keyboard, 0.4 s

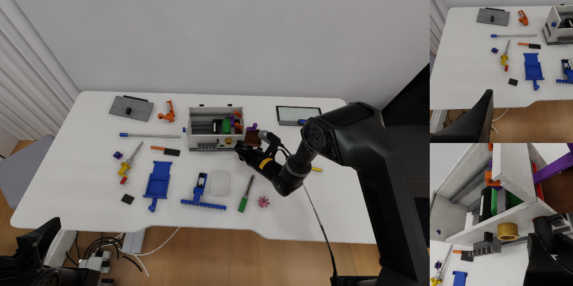R 89 625 383, -48 46 75, 71 70 3, 18. L -305 344 72, 3 65 76, 100 2 -5, 100. Camera 684, 0 84 54, 100 0 0

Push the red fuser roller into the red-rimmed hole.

R> d1 w1 e1 z15
